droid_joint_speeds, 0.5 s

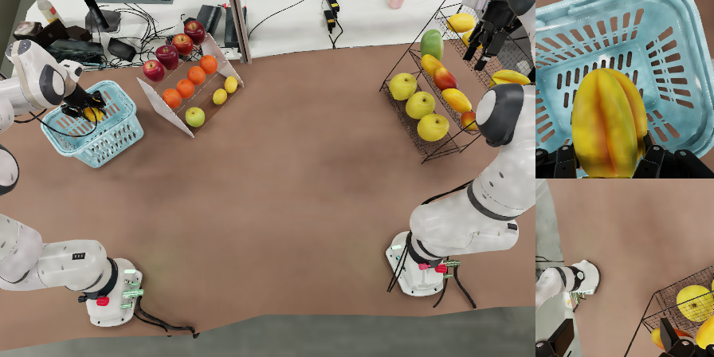R joints -13 11 -8 -77 6 58 -91, 446 -659 456, -45 21 -87, 83 -25 -49, 89. L joints 2 5 2 -124 -4 134 -12, 568 576 212, 8 -4 -100, 34 -94 7, 60. Camera -160 -21 1158, 40 -2 -92, -9 -100 -2

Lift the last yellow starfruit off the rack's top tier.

[-0.05, -0.01, -0.05, 0.00, -0.33, 0.15, -0.24, 0.00, 0.02, 0.16, 0.09, -0.07, 0.23, 0.25, -0.19, 0.77]
